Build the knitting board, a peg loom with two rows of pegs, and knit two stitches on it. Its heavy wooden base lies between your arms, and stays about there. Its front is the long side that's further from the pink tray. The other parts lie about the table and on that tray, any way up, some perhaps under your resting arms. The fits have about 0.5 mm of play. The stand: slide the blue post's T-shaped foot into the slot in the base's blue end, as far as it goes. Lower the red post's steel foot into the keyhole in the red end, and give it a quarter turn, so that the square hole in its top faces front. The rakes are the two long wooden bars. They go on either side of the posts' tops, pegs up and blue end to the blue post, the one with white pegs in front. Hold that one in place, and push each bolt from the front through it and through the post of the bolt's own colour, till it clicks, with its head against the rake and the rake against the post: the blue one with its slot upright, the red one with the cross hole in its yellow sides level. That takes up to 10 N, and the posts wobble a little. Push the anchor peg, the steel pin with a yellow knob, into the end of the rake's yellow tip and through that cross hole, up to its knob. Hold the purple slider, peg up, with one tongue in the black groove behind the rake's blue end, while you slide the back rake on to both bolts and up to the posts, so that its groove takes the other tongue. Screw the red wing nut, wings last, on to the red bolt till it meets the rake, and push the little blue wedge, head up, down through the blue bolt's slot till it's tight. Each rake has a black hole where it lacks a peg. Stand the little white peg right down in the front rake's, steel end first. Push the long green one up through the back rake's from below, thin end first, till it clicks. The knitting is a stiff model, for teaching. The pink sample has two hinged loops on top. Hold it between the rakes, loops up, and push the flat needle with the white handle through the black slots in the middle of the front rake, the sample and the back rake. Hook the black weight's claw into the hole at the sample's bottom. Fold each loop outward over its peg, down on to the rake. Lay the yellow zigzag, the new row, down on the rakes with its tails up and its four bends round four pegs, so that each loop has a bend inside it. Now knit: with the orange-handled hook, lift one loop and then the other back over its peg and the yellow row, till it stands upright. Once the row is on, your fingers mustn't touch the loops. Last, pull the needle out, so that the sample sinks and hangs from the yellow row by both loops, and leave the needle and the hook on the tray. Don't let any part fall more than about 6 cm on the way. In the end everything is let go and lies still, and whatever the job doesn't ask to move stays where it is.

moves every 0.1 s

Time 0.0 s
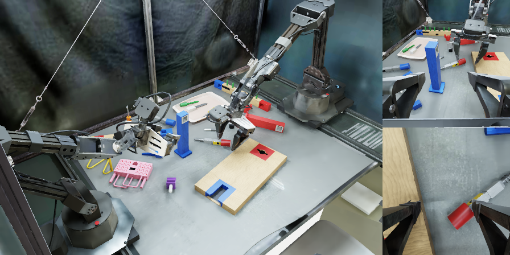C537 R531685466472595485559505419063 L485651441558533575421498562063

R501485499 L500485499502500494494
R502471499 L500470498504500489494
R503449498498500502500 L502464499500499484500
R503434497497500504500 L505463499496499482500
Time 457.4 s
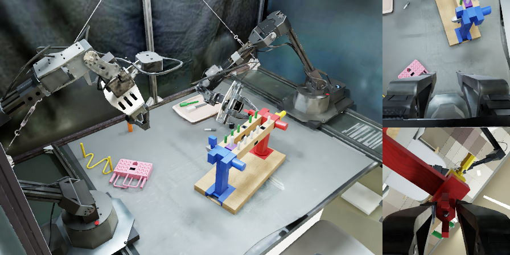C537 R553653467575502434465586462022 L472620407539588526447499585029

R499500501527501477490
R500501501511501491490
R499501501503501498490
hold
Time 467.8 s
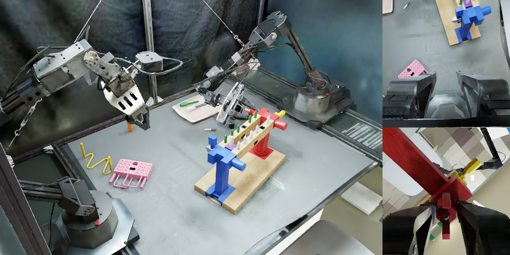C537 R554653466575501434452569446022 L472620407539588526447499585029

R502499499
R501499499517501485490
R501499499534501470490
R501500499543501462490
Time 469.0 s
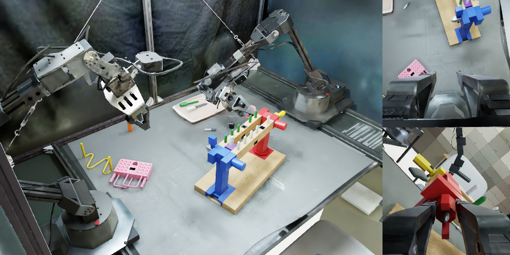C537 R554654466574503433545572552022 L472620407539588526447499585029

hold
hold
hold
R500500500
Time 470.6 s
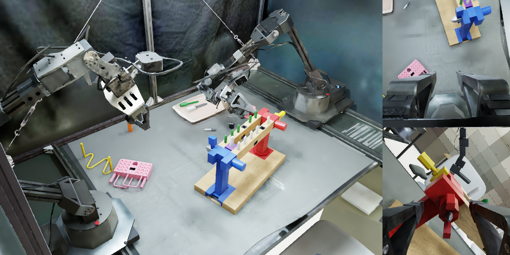C537 R554654466574504433535583544056 L472620407539588526447499584029

R500498499456499537500
R499498499455499539500
R500499499455499539500
R499500499454500538500
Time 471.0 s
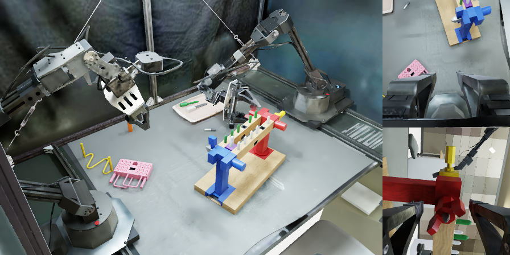C537 R554653466574504433485598489056 L472620407539588526447499584029

R499500499454500538500
R499501499454500538500
R499501499455499538500
R499501498454499538500
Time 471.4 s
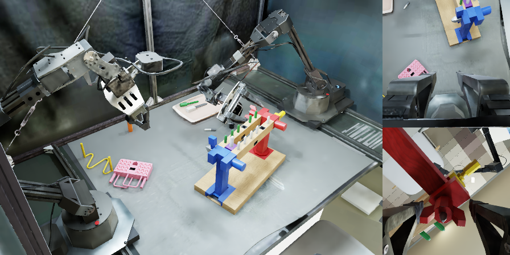C537 R555653467574503433444557440056 L472620407539588526447499584029

R498501498454500539500
R498501498454499539500
R498500498454499539500
R498500497453499540500
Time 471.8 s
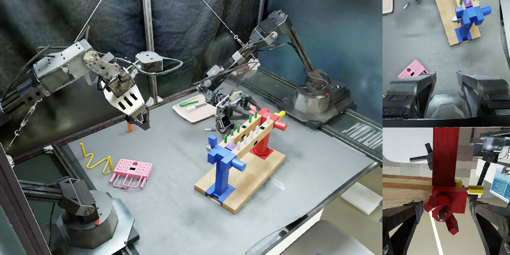C537 R556653468575502434435484426056 L472620407539588526447499584029

R498500497453499540500
R498500496453499540500
R497500495470500525460
R497499495486500510460
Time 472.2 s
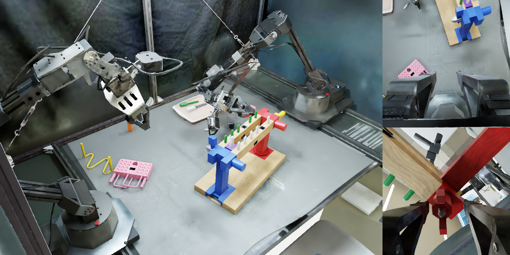C537 R555653468575502434453432444033 L472620407539588526447499584029

R498499495494500503460
R499500497496499502477
R500502497497499502479
R500501498497499501480
R500501498497499501480
R500502497497499501490
R500502497497499501490
R500501497497500502490
R500502497498499502490
R500501498
R500501498
R500501497497499502490
R500501497
R500501497497499502490
R500501497
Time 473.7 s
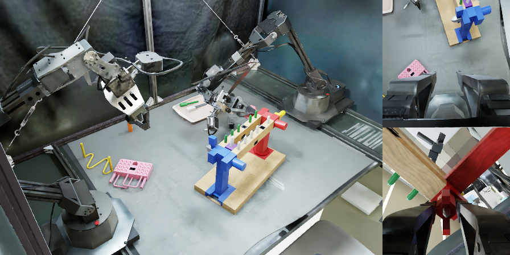C537 R555653468575502433453430446022 L472620407539588526447499584029

R500501498
R500501498
R500501498
R500501498
hold
R500501499512501488490
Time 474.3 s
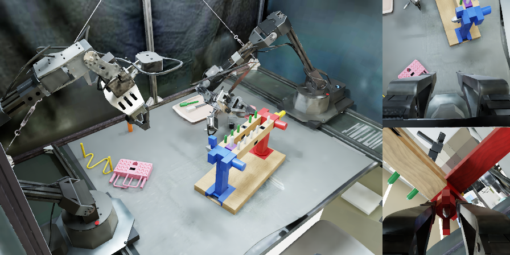C537 R555653467575502434453431445022 L472620407539588526447499584029

R500501499526501477490
R500501500533501471490
R501501499534501469490
R501502500535501469490
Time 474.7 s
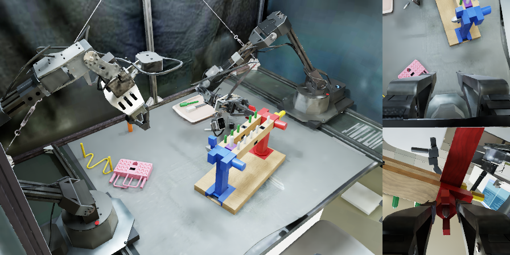C537 R555652467575501434436476427022 L472620407539588526447499584029

R501501501536501468490
R501501501523501478490
R502501501511501489490
R501501501504501496490
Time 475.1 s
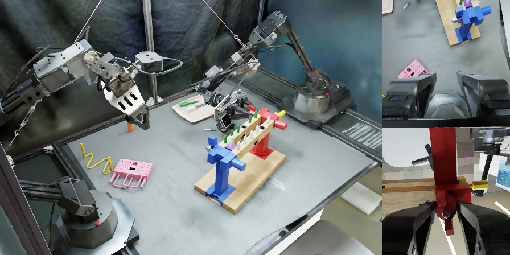C537 R554652466575501434434507425023 L472620407539588526447499584029

R501501502503501497490
R501501501503501497490
R501501501503501497490
R502501501503501497490
R502501501503501497490
R501501502503501497490
R501501501502501497490
R501501501502501497490
R501501501503501497490
R502501502503501497490
R502501502503500497490
R502500502504500497490
R502500502504500497517
R502500502503500497517
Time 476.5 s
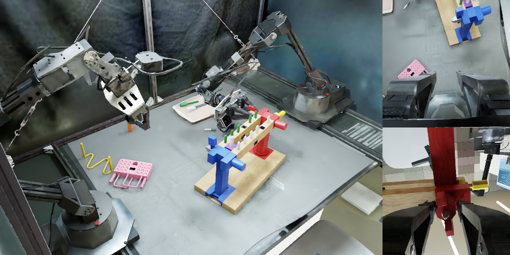C537 R554653466575502434434510425031 L472620407539588526447499584029

R502500502502500498513
hold
hold
hold
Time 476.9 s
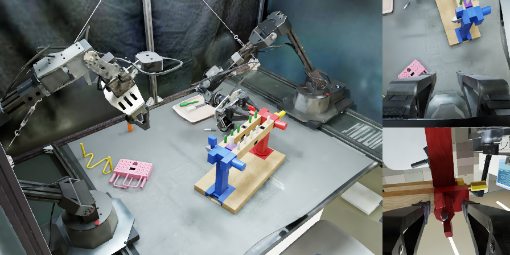C537 R555653467575502434434510425038 L472620407539588526447499584029

hold
hold
R500498500
R500498500
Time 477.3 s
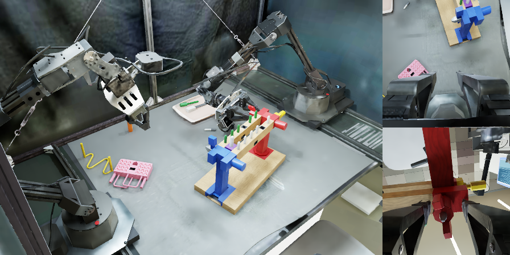C537 R555653467575501434434512425038 L472620407539588526447499584029

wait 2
R489500507
R480500513
R473498518501501504500
R473496519502502508500
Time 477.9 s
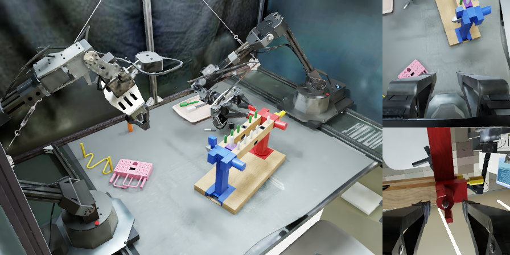C537 R550652471575503434434511426038 L472620407539588526447499584029

R478502516506502514500
R483508512508503518500
R486511511510503520494
R485511511509502522494
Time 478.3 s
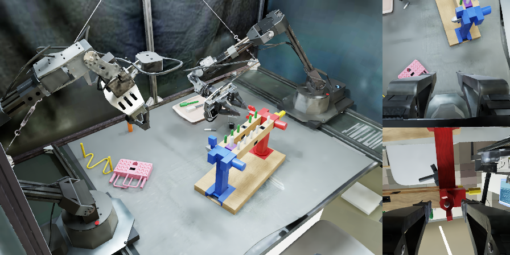C537 R545656475571522434431507428034 L472620407539588526447499584029

R483512514509501523500
R482512516509501524500
R481512518510500524500
R481511519510499523500
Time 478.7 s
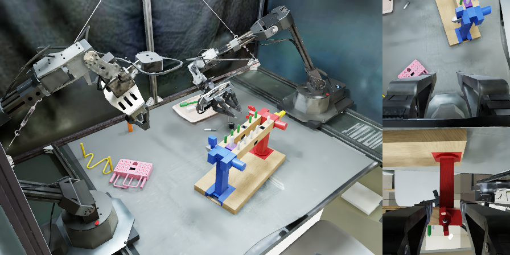C537 R541662480563546438431499428033 L472620407539588526447499584029

R480510520509498523500
R478509521509497523500
R477507522509496524500
R477505523510495523500
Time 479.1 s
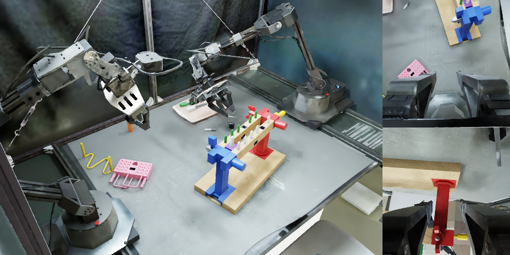C537 R536667487553566447435491424033 L472620407539588526447499584029

R476503523510494523500
R475501523510494522500
R475499523509493522500
R474497523509492522500
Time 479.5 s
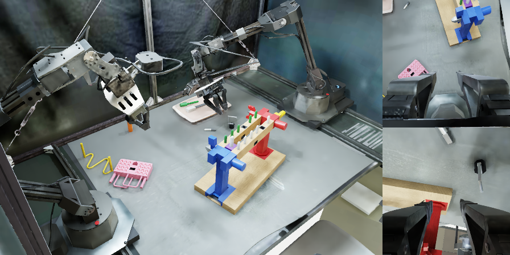C537 R530670494540582460445487418033 L472620407539588526447499584029

R473494522510490522500
R473493521510490521500
R474491518510489521500
R475489515510487520500
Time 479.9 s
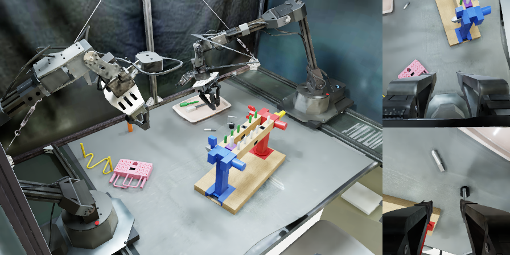C537 R524670502527593474458487410033 L472620407539588526447499584029

R476486511510486519500
R476486508510485519500
R478486504510484518500
R479485500509484517500
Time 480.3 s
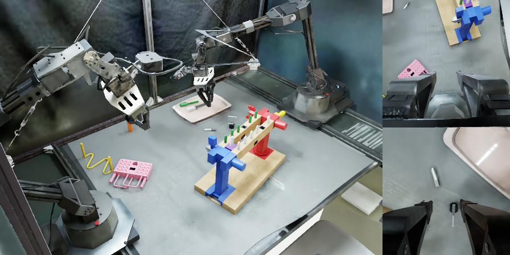C537 R519668504514598489476492403033 L472620407539588526447499584029

R483493491509482515500
R486501483508481513500
R492512481506485509500
R497518485503491506500
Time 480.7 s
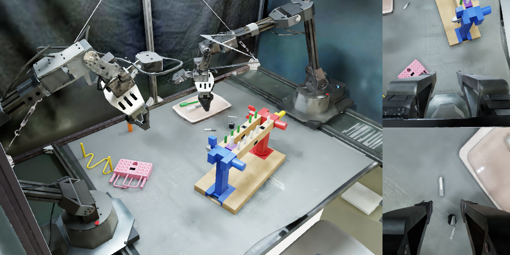C537 R516670499504600498495498400033 L472620407539588526447499584029

R498521491502495504500
R497521494502496503500
R498520497502497501500
R498516497
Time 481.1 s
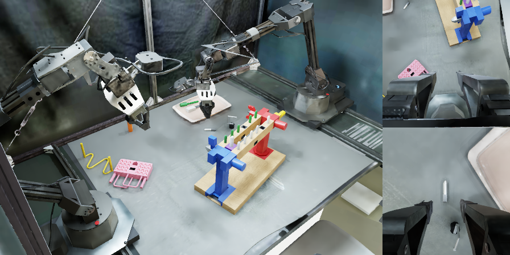C537 R516676497502600500498500400033 L472620407539588526447499584029

R498514498
R497512499
R497511499
R497511499
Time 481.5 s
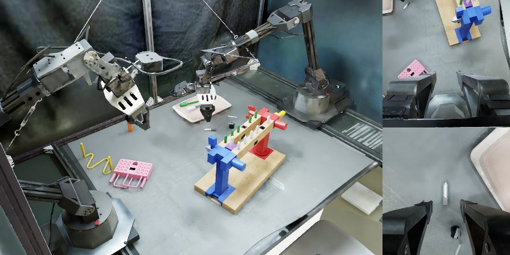C537 R517680497502600500499500400033 L472620407539588526447499584029

R497511499
R497509498
R497506499
R497504499
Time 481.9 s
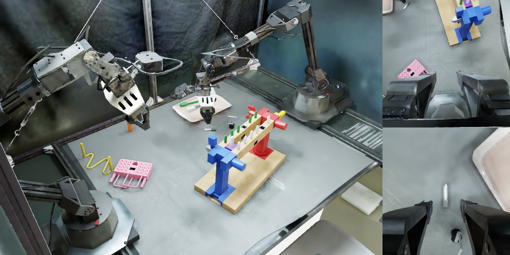C537 R517681497502600500499500400033 L472620407539588526447499584029

R497503499
R497503499
R497503499
R497503499
R497503499
R496503499
R496503499
R496502499
R496502499
R496502499
R497502499
R497500499
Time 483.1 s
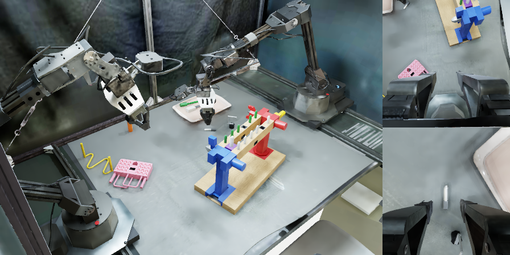C537 R517683497502600500499500400033 L472620407539588526447499584029

R498499499
R498499500
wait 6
R500507500
R499513500
R500512500
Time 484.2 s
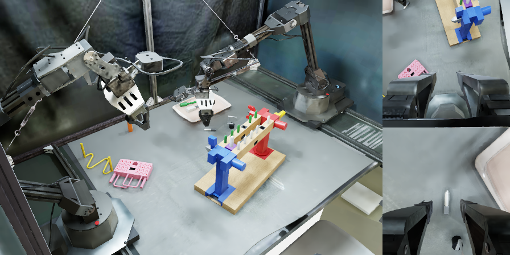C537 R515684497500600500500500400033 L472620407539588526447499584029

R503513501500501500500
R505514501
R504514501
R505512502
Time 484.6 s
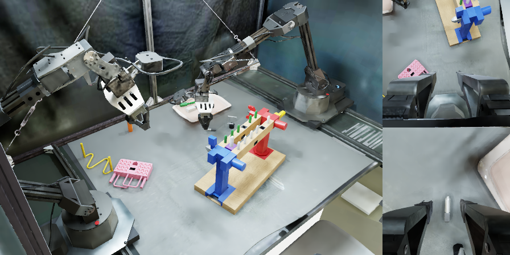C537 R515688496499600500499500400033 L472620407539588526447499584029

R505510502
R506511501
R505512502
R506512502
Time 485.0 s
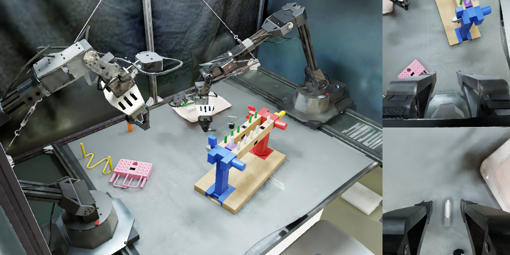C537 R514690496499600500499500400033 L472620407539588526447499584029

R505509502
R506506502
R506504502
R505504502
R505504502
R505503502
R506503501
R506503501
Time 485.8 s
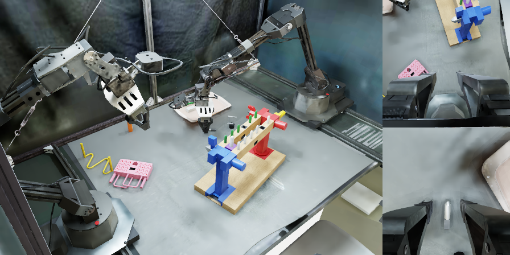C537 R515692496500600500499500400033 L472620407539588526447499584029

R504502502
R504502501
R504502501
R504502501
R503501501
R503501501
R503502501
R503501501
R504502501
R503502501
R504502501
R505502501
R505502501
R505502501
R504502502
R505502502
R505502502
R505502502
R505502502
R505502502
R504502501
R505502502
R504502502
R505502501
R504501501
R504502502
R506503501
R508504501501500498500
R507503501
R507503501
R508503501
R508503501
R507503501
R507503501
R507503501
R507503501
R507503501
R507503501
R507503501
R507503501
R507503501
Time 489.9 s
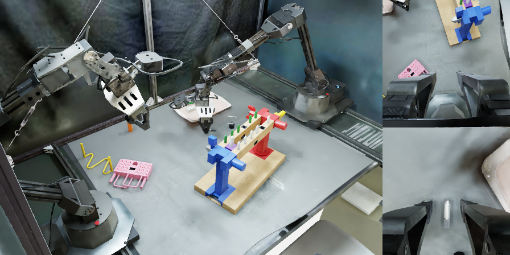C537 R515692497499600500499500400033 L472620407539588526447499584029

R506503501500500498468
R506503501500500498468
R505503504501500498482
R505503504501500498493
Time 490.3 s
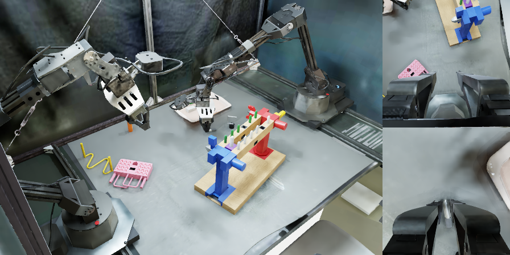C537 R516692495500600500499500400008 L472620407539588526447499584029

R505503504500500498493
R505503504500500498493
R504503504
R504502505
R504503504
R504502504
R504503505
R504503505
R504502504
R504503505
R504503505
R504503504
R504503505
R504503504
R504502504
R504503505
R504503505
R504502504
R504503504
R504502504
R504503504
R501490504
R499476504500501500493
R497457503
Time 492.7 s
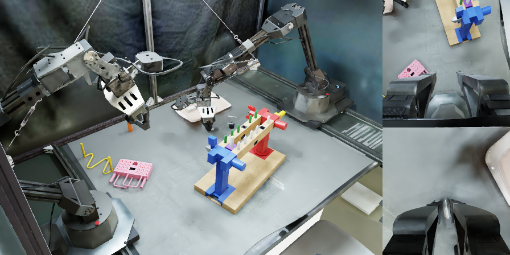C537 R518690496504600501499501400008 L472620407539588526447499584029

R492439501500500503493
R496431496507500503493
R502432491513500502493
R507442486518500504493
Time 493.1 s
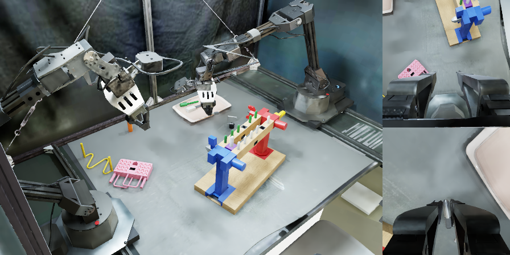C537 R518671495504599512498512401008 L472620407539588526447499584029

R509452483520500506493
R509461485521502508493
R507464487520503510493
R506466487519504512493
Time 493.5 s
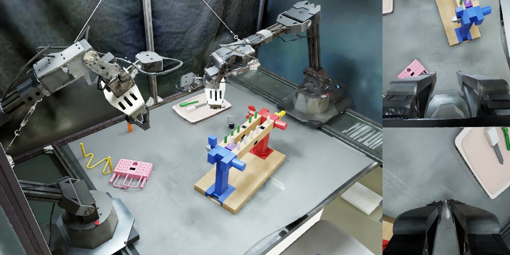C537 R522660489498593537494537407008 L472620407539588526447499584029

R505467487518504514493
R505470486517504515493
R505472485517504516493
R505473484516504518493
